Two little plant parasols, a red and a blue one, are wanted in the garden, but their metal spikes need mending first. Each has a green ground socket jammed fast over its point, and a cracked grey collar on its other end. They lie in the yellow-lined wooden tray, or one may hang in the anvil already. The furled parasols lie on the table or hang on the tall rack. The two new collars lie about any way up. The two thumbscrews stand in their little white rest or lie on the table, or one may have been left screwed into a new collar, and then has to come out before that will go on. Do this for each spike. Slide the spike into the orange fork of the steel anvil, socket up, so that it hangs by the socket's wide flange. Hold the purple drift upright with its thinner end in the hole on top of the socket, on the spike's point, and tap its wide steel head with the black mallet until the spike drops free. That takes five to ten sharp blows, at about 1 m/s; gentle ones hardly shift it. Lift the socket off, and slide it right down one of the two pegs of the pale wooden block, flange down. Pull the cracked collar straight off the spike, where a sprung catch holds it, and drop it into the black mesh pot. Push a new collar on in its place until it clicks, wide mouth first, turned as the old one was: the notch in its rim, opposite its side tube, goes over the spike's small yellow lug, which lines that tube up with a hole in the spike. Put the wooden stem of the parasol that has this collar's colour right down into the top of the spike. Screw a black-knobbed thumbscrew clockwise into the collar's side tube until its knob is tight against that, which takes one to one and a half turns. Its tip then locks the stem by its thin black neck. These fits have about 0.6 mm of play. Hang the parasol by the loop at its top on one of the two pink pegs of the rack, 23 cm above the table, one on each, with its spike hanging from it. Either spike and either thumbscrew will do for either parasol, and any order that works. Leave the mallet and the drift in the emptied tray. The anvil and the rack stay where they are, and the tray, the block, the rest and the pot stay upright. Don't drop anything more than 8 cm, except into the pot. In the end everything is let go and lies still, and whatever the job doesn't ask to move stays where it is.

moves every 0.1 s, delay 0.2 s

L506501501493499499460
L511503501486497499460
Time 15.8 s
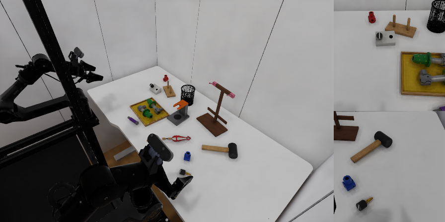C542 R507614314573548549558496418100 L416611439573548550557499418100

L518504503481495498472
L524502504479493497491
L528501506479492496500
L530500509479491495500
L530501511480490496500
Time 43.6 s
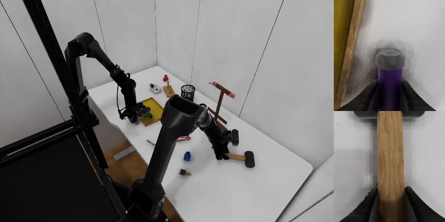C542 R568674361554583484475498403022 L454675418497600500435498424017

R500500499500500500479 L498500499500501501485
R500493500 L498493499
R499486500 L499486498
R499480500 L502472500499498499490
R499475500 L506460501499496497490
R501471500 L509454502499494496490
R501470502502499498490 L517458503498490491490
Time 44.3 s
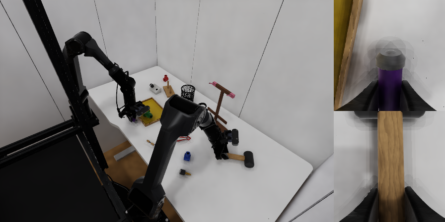C542 R567673361552584485475498403022 L453671419496600500436498424017

R500470504504498498490 L524463504497486487490
R497475508506498499490 L531471504497485484490
R494481511508498500490 L534475504497485482490
R492486513509497500490 L538478505497486479490
R491489515510496500490 L543478505497486477490
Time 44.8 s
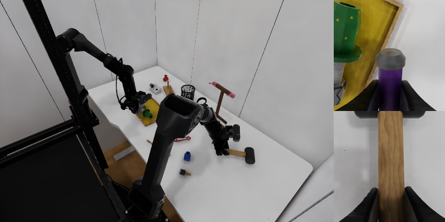C542 R566666362551585488474502403022 L459659421508600499446503416017

R487489521515495501490 L545477506497486476490
R484487527519494502490 L545476506497487475490
R482483532522494502490 L546472507497488474490
R480479536524493501490 L545470507496489474490
R479474537525492501490 L542469507496490475490
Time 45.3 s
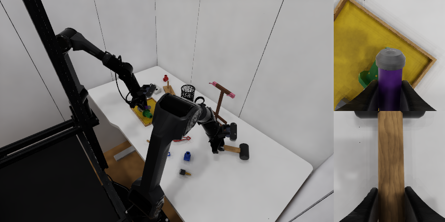C542 R561665368548588503477516404022 L473654423534594499465512407017

R479471537526492500490 L541468507495490475490
R479468536526491500490 L540466506495490474490
R478466535525490499490 L539464506494491474490
R478463534525490499490 L537461506493492474490
R477461533525490498490 L535459506493492475490
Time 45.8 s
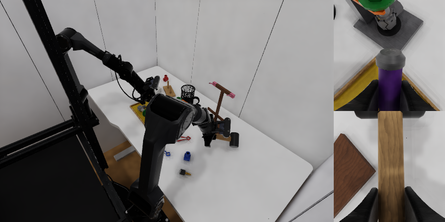C542 R553659381544583533482544412022 L488646425560580501483514402017

R476458532525489498490 L534458505491492475490
R475457531525489498490 L533457505490492475490
R474455529526489498490 L532457505488493475490
R473454527526489498490 L531457505487493475490
R472453525526489498490 L530460504486495476490
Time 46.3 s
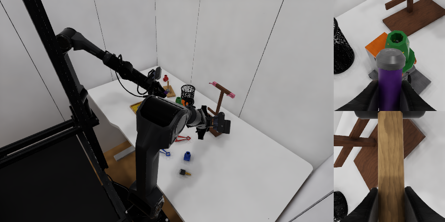C542 R545649391539571559489567427022 L500635428581559502497507400017

R471451523526488497490 L529461503486496477490
R474454519523489497490 L527466502484497478490
R477457516521491497490 L524470501484498479490
R479460513519492498490 L522475500483499480490
R479462512518492498490 L520478500482499480490
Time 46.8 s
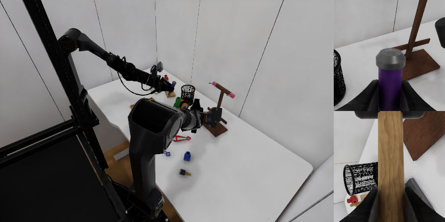C542 R535639398530553579494584446022 L509626429593538499505487401017

R478462511518492498490 L517481499482500480490
R478461510519492497490 L514483499482500481490
R478460508519492497490 L509490499485500484490
R478460507519493497490 L506496499488500487490
R478460506519493497490 L504496500493500490490
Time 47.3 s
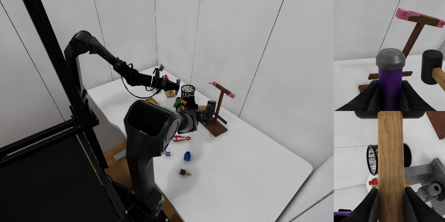C542 R528633400523542588495591458022 L515624429598517495502462407017

R477460505519493498490 L503494502496500492490
R477460504518493497490 L503491503498500494490
R477461503518493497490 L503491502498499495490
R483465503516494497490 L502490501499500495490
R485466502515495497490 L502490500499500495490
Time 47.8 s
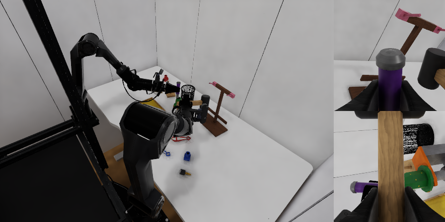C542 R521627401517529594494596471022 L516627429599510493499455411017

R486467501514495498490 L502489501499500495490
R485468500514495498490 L502489501500500495490
R486468500514496498490 L502489501500499496490
R486469500514496497490 L502489501500500496490
R487469500514496497490 L503490501499499496490
